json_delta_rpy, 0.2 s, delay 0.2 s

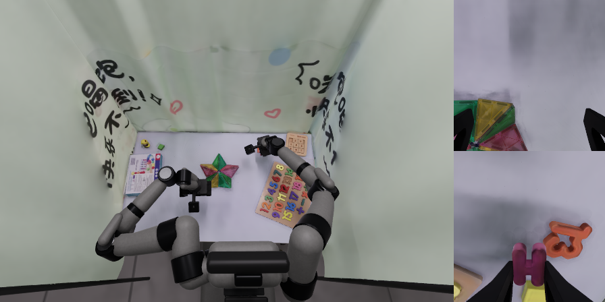R 551 -144 57, 10 3 -100, 96 26 10, 24. L 303 187 142, -2 0 -100, -2 100 0, 89. Camera -17 39 1188, 45 1 -89, -1 -100 -2

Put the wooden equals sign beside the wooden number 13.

{"right": {"position": {"x": 12.2, "y": 17.9, "z": -4.0}, "rotation": {"roll": 0.2, "pitch": -0.5, "yaw": -4.3}, "grip": 0.19}}
